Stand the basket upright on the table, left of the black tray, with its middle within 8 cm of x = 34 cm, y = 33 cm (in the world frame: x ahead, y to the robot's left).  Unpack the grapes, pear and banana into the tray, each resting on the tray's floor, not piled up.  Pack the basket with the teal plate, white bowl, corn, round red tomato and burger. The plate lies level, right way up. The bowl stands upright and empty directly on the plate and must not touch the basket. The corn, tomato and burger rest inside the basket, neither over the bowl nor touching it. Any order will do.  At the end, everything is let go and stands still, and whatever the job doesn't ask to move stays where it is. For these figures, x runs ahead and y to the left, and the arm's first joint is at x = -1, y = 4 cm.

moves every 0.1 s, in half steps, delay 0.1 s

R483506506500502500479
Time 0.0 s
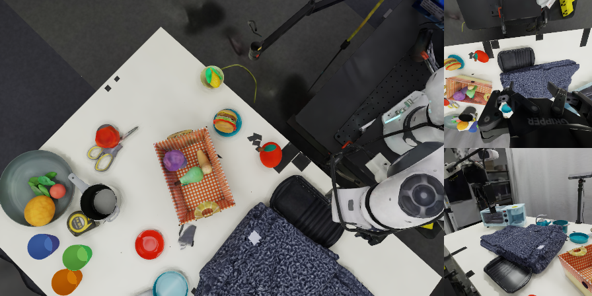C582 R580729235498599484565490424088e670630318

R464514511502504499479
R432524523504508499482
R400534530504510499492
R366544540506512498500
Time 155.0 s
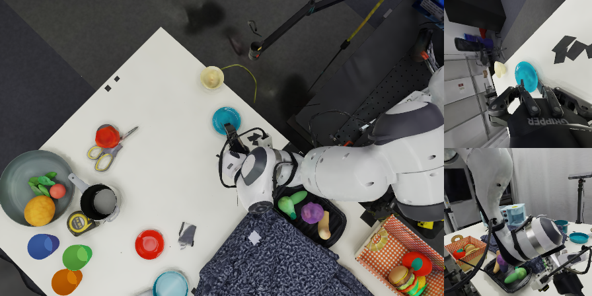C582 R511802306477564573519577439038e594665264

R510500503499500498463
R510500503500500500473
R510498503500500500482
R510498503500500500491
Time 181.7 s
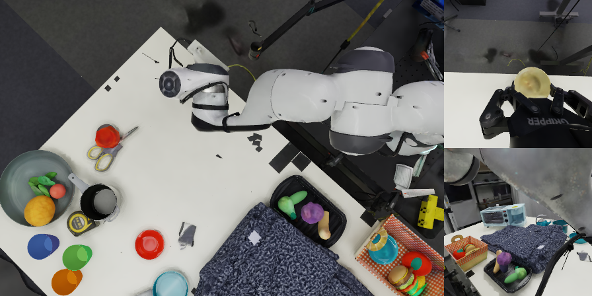C582 R497804349529590533575500434080e576683296

R488512496500506500509
R488512496500506500509
R490512495
R490512495
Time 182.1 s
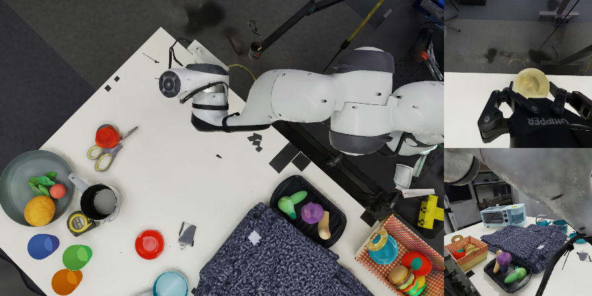C582 R497804349529590533575500434088e576683296

R490512495
R490512495
R490512495
R490510497
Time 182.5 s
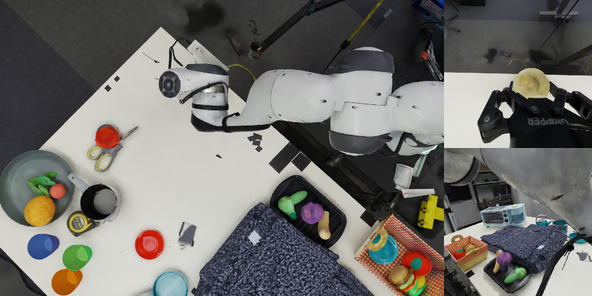C582 R497805349529590533575501433088e576683296

R492508496
R495504498
R501498502
R506492506
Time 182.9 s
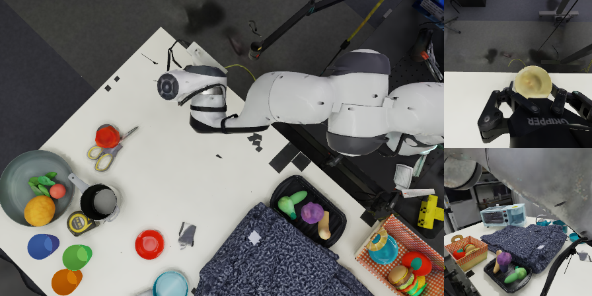C582 R496806349529589534574501433088e575685296

R510488509
R513484512
R513484508
R512484504
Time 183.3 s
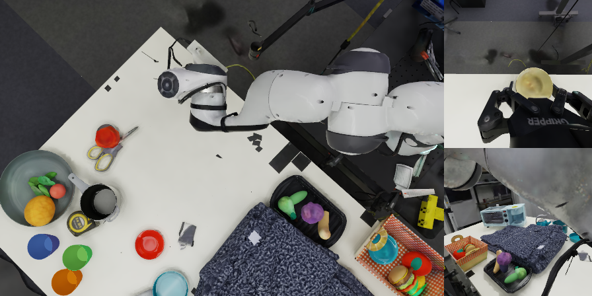C582 R496806350530589534574501432088e575685297

R511484500
R510484498
R510484498
R510486498
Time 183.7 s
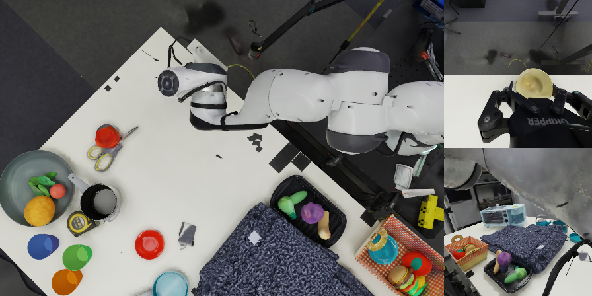C582 R496806351530589534573501432088e575685297

R512488498
R510494498
R509498497
R508500497
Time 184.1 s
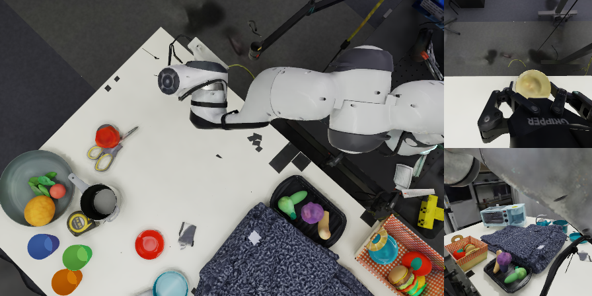C582 R497804351530590533573501431088e576684298

R508500497
R505500496
R505500496
R505500496
R505500496
R505500496
R505500496
R505500496
R503500497
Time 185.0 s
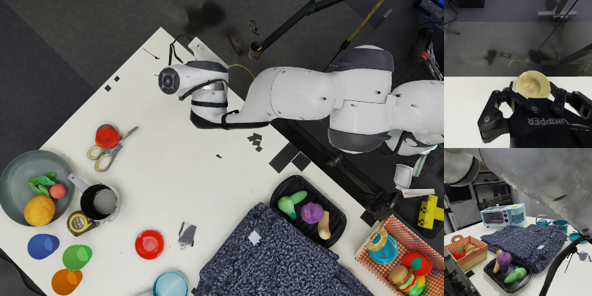C582 R497804351530590533573501432088e576683298

hold
hold
hold
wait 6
R500500500500500500460
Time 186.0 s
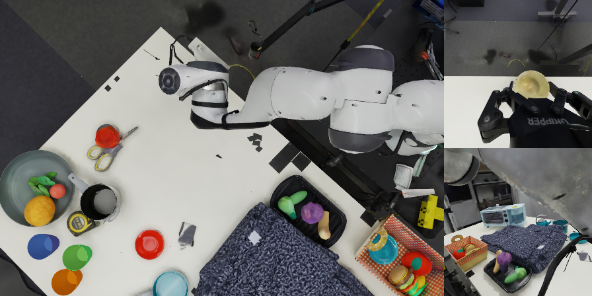C582 R498804350530590533573500432088e576683297

R500500500500500500460
R500500500500500500460
R500502500500500500460
R500502500500500500460
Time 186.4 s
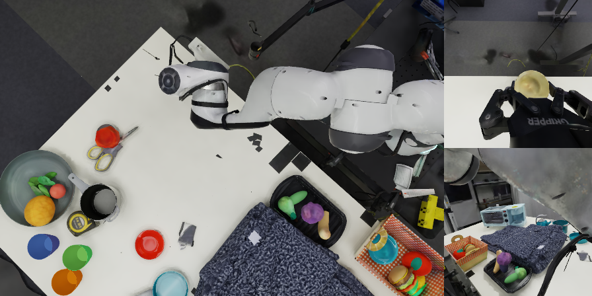C582 R498804350530590533573500432081e576683297

R500502500500500500460
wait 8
R490486491
R481470482
R473440473498496501490
R468416469498494501490
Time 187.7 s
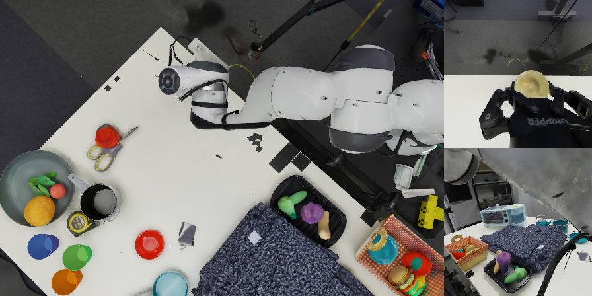C582 R498804350530590532574500432081e576683297

R483402466498488501490
R503400461497484499490
R541410436496476499490
R574420411494472500490
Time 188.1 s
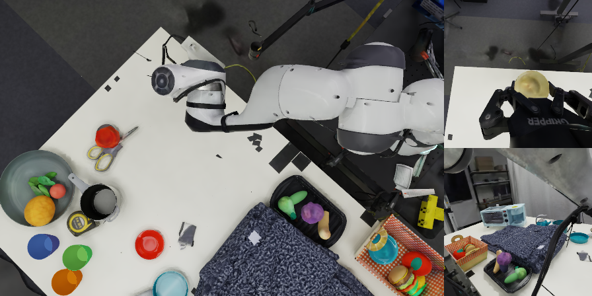C582 R494791344527591531577499437081e579675295

R601432385494466500490
R615438367493462505490
R625446359491460505490
R629450357490458508490
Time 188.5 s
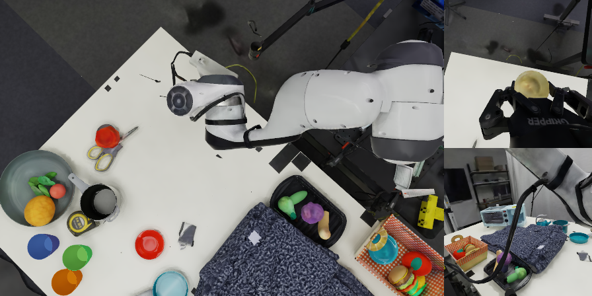C582 R502783331524592532585496447081e588661290

R631454363490460508490
R631454368490460508490
R630456372493462509490
R626456373493462511490
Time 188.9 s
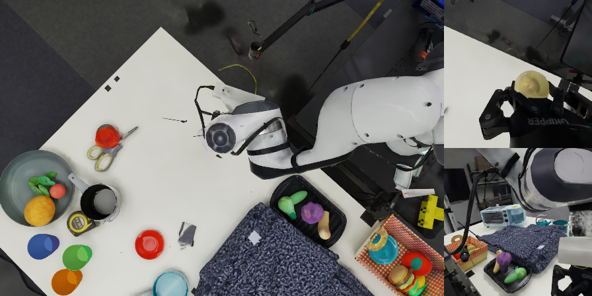C582 R519777308517593533594494467081e604644286

R625458374493464511490
R625460374493464511490
R623462377494466513490
R622464379494466513490
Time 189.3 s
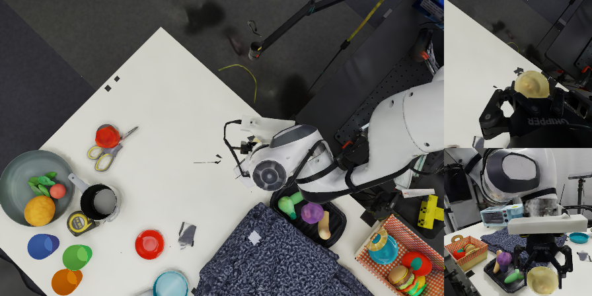C582 R538772288509594533599494488081e621634286

R623466381496466512490
R621466382496466512490
R622468384496466512490
R622470385496466512490
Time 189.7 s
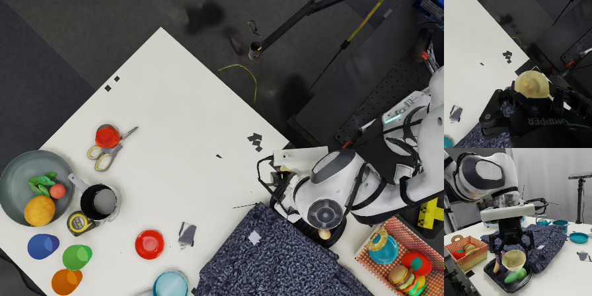C582 R560768267500594533599496511081e637628290

R624474389497466510490
R624476391497466510490
R628478394499466509490
R632478395501466508490
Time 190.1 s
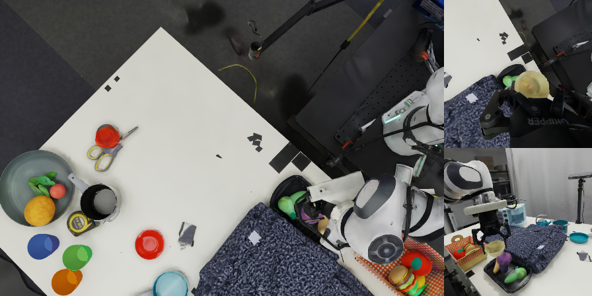C582 R579766249490594532595499532081e648627293

R637480397503468508490
R639482396502470506490
R641484396504470505490
R641486396504470505490
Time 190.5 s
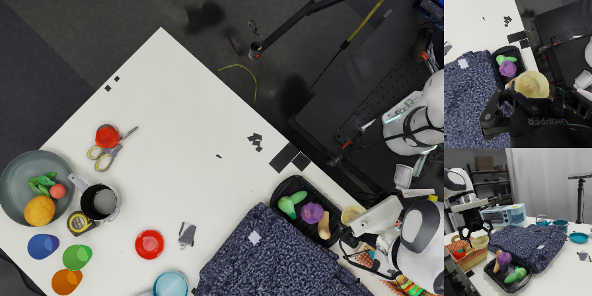C582 R600765234480593531586502551081e654626294

R640492392506472504490
R639500386507472502490
R626518390509476501490
R616534396510480498490
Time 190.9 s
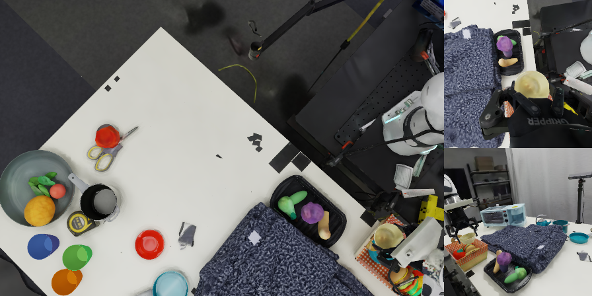C582 R621764220470591528574504568081e657627291

R583552419510486498490
R553560436508490499490
R523548453506496500490
R508530463
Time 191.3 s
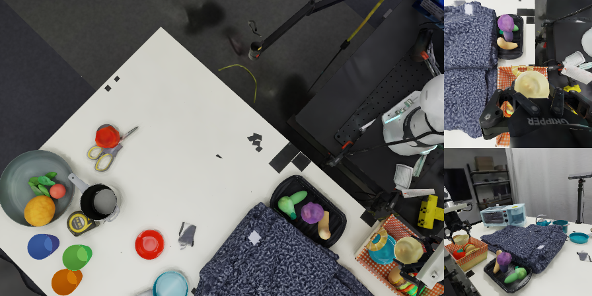C582 R635770212467590528566500576081e654628281

R500514466
R497504469
R496500472497504503490
R497498474497504503490
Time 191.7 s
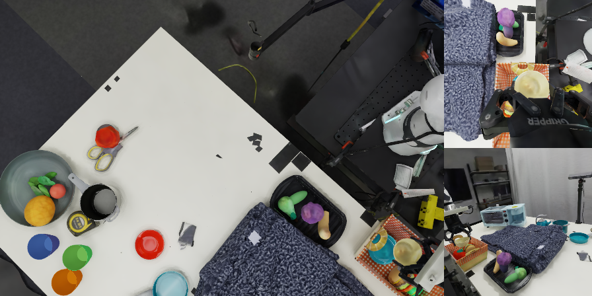C582 R636773211468590530565498576081e652629276

R497500475497504503490
R497500475496506501490
R497500475496506501490
R497500475496506501490
R497500475496506501490
R497500475496506501490
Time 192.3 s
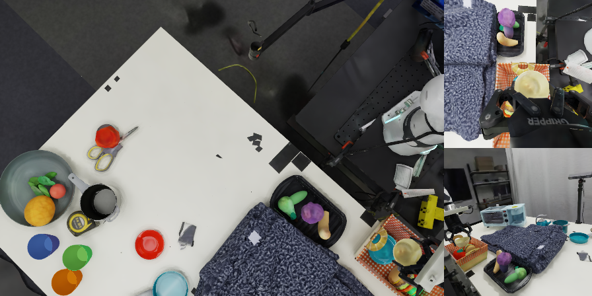C582 R635773211467590530564498577081e652629276

R498500477
R496502484
R497502492
hold
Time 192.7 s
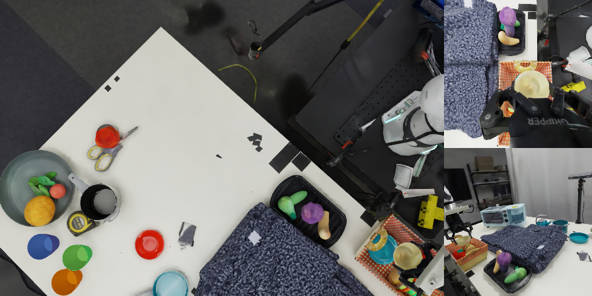C582 R635773208468590529566499575081e652630274

hold
hold
hold
R499518496
R498536494
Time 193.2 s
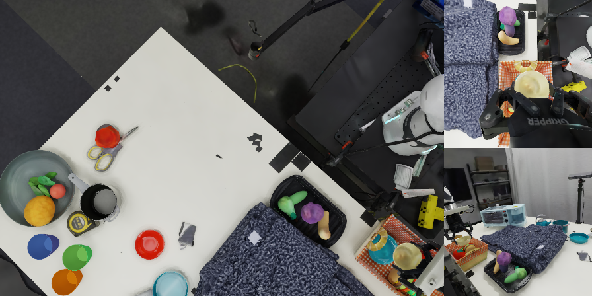C582 R635773208468590529566500575081e651630273

R498560494
R499580492
R501592491
R504596492
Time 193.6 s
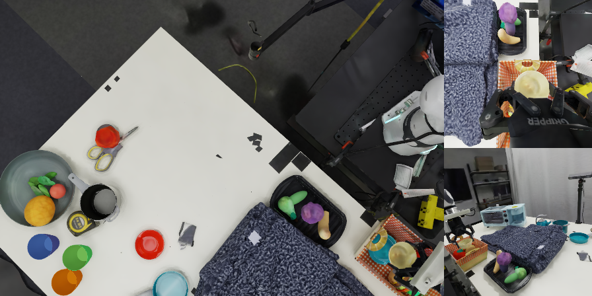C582 R634778208466589530566500575081e649632269

R501592496
R497588499
R499572498
R501558497
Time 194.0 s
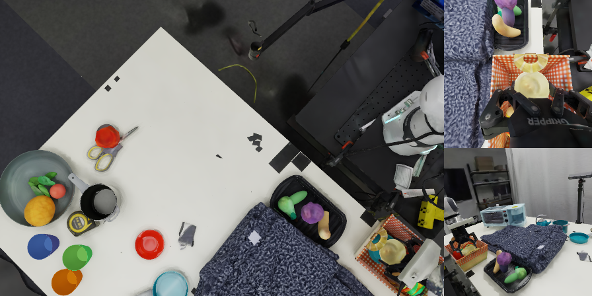C582 R633792209466589530566500575081e644637258

R504544494
R506536494
R507534491
R508534493
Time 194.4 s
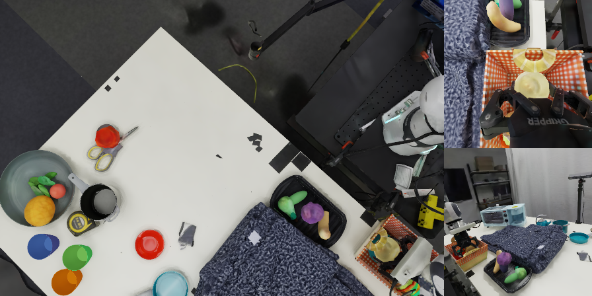C582 R632799209466589531566499575081e642641253

R509524497
R510516498
R510508498
R508504497
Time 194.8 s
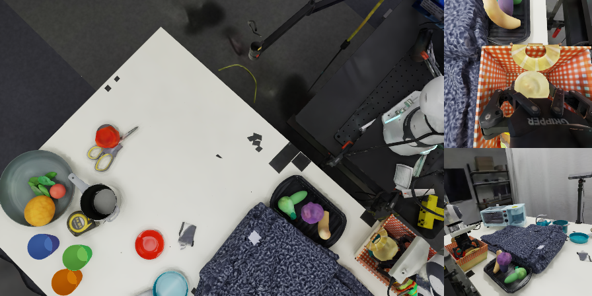C582 R632802210466589531566499575081e641643250

R508504497495500498514
R508504497495500498507
R508504497497500497507
R509504497
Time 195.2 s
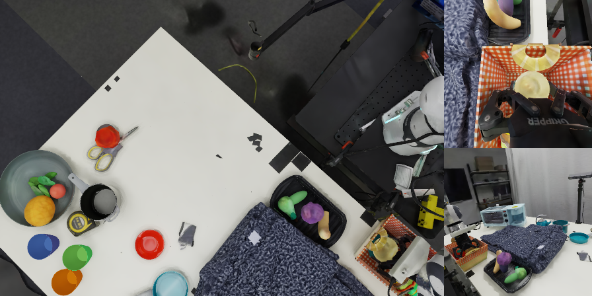C582 R632802209466589531567500575085e641643250

R508504497
R508504497
R508504499
R508504499
R508504499
R508504499
R508504499
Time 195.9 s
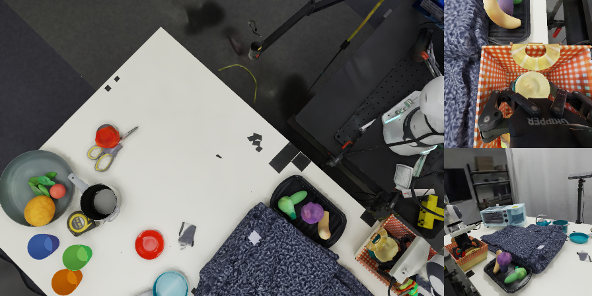C582 R632802209466589530566500575088e642643250

R506502500
R503500503
R501500504
R501500504
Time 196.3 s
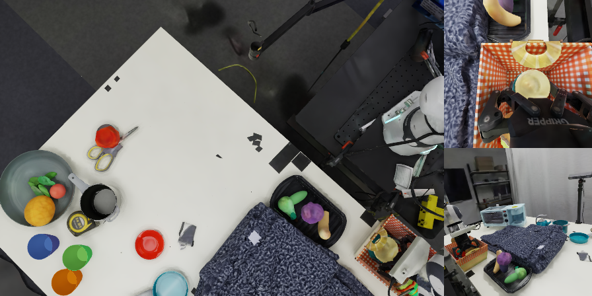C582 R633802209467590530566500575088e641643250

R501500504
R501498504
R501498504
R501498504
R501498504
R501498504
R501498504
R501498504
R501498504
R501498504
R501498504
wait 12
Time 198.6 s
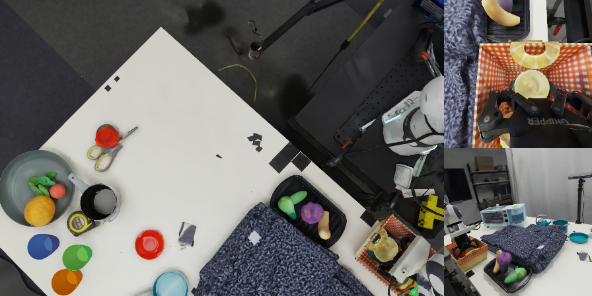C582 R633802209467590530567500574088e642643251

hold
R505488496
R508476493
R512464487
R514454486
R516450490
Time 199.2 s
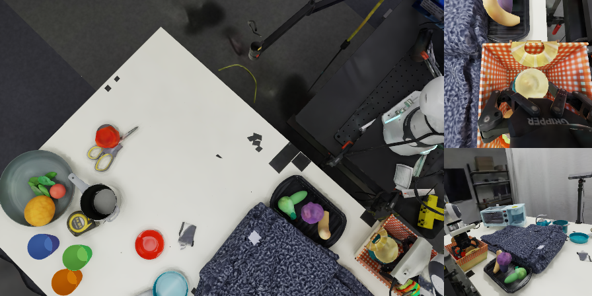C582 R634800208469591529567500574088e642642252

R514448493
R513442495
R512436498
R513418495503498503500
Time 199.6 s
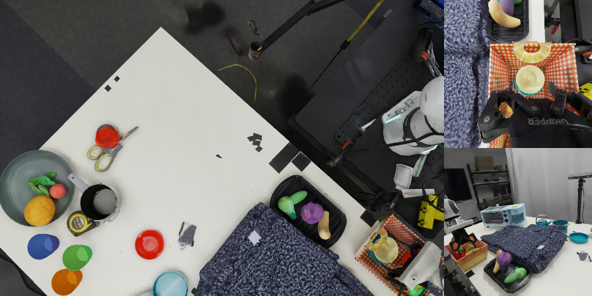C582 R637794205469591528567500574088e644639256

R513400495
R514376493496498495500
R516358492490498489500
R512356493486498486500
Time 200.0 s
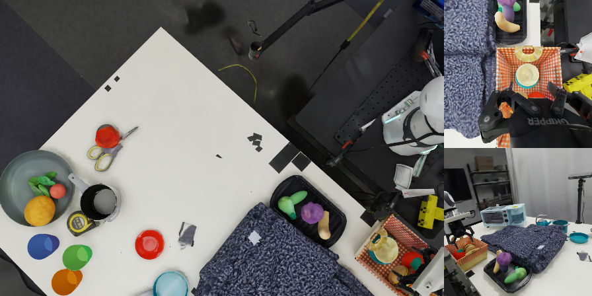C582 R640781202472592526567499574088e649633266

R508360499486498486500
R504386505490498489500
R503410509493498492500
R498446513
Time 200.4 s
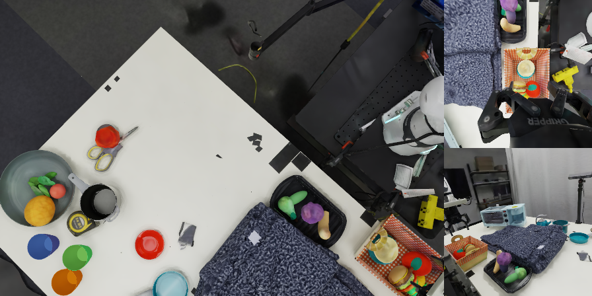C582 R643761199480596517567501574088e655628283

R495474515
R495492515
R494502513506500500500
R495502510506500500500
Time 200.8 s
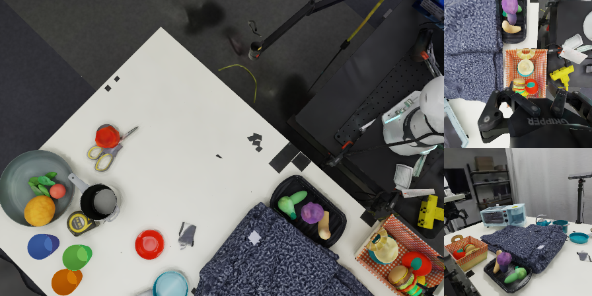C582 R643756199481597514566502575088e658627290

R495500508
R494500506
R493500505
R493500505
R493500505
R493500505
R493500505
R494500506
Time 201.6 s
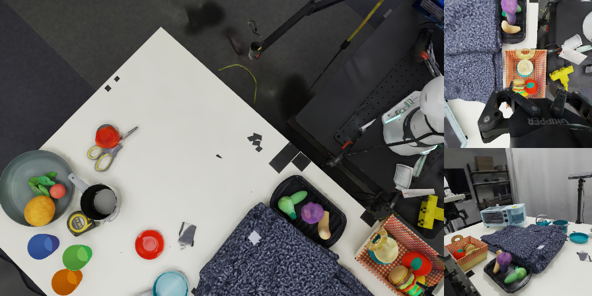C582 R643756200481597515566501575088e658627290

R497498503
hold
R503498497
R503498497
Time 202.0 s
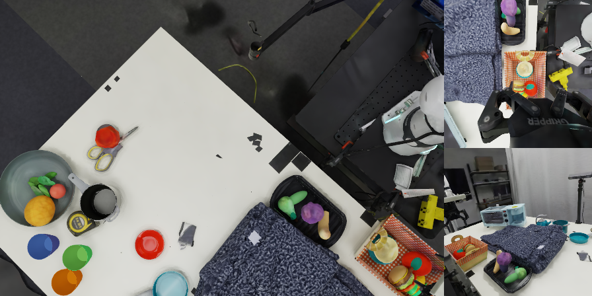C582 R642757201481597516566500575088e658627290

R503498497
R503498497
R503498497
R503498497
R501498497
R501498496
R501498496
R501498496
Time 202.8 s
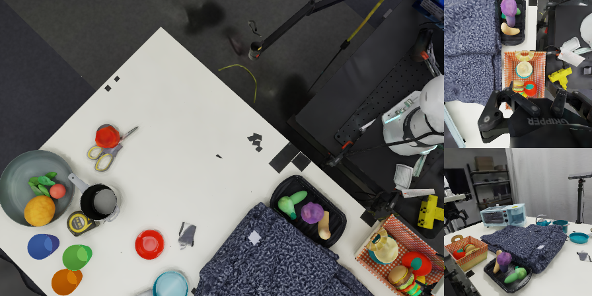C582 R643756201481597517566500575088e658627290

R501500496
R501500496
hold
hold
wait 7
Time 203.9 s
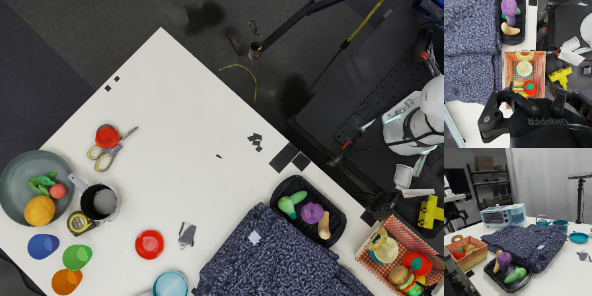C582 R643756201481597517566500575088e658627289

done
